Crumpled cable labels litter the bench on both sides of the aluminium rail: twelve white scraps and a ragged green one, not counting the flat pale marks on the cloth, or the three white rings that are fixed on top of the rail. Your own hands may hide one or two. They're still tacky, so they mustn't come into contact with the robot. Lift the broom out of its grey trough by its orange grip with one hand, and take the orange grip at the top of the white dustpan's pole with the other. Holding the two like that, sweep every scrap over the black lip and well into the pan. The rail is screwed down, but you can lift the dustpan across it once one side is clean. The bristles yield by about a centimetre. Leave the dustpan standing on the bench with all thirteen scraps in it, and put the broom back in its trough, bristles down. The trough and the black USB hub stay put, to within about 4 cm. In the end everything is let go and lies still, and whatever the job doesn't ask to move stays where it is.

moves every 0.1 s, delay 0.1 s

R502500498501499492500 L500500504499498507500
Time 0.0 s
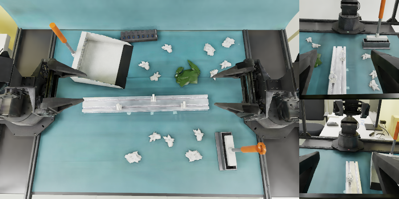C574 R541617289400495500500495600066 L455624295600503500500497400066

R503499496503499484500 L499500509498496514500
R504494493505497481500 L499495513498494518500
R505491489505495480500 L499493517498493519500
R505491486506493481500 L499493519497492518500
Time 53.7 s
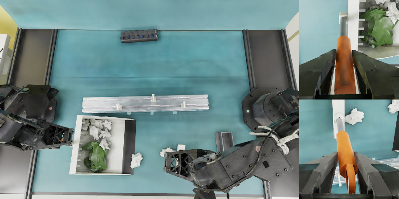C574 R521639245492600503401492510019 L428649262498600500600502495019

R456499508
R456498508
R455498508
R457497508
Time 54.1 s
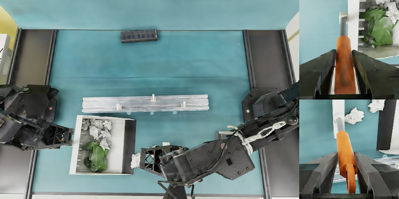C574 R507639247493600503401492510019 L428649262498600500600502495019

R457497509
R456497510499500502490
R456496510
R459494511500499509490 L501500500
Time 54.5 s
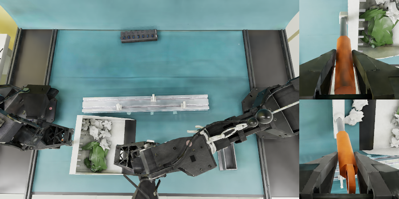C574 R492639249492600502401492510019 L428649262498600500600502495019

R462491512501499515490 L503500500
R461492511501498518490 L504500500
R459495510501498518490 L505500500
R467497509500498514490 L504499500
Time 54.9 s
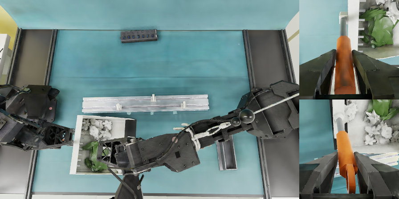C574 R481639252477597503403476507019 L429649262498600500600502496019

R475496508500499509490 L504500500
R490481506500500508490 L503499501
R501466505501500508490
R505460504500500509490
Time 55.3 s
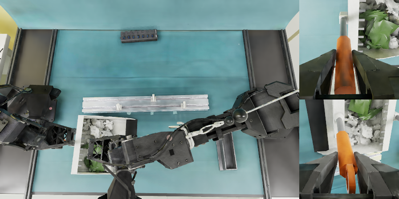C574 R476638253469595504405469506019 L430649262498600500600502496018

R521462503500499502490
R533469502499498496490
R538476501499498492490
R540481500499497495490
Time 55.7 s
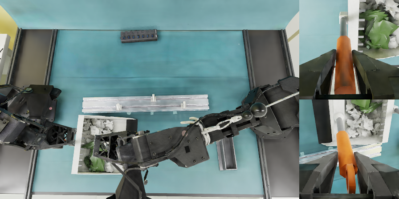C574 R484630254473596504404473506019 L430649262498600500600502496018

R541485501499497497490
R543487500499497498490
R544488500
R543491500499499499490
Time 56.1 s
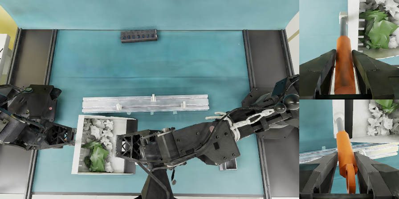C574 R499627254478598503402478503019 L430649262498600500600502496018

R543492500499499498490
R543493499
R541495500499498498490
R541495500
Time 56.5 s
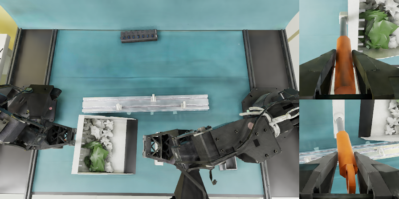C574 R514626254481598502402481502019 L430649262498600500600502496018

R542496500500499498490
R542496499500499498490
R542498500500499498490
R543499500500498498490
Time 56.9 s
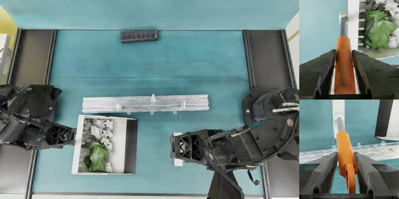C574 R528625253483599502401483501019 L430649262498600500600502496018

R542499501500499497490
R542500500500499497490
R542501500500499497490
R541501499500498497490
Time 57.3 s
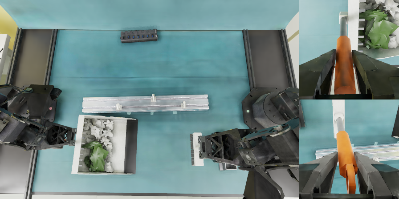C574 R543624253486599501401486500019 L430649262498600500600502496018

R541502499500498497490
R540502499500499497490
R526503499
R522503500501499497490
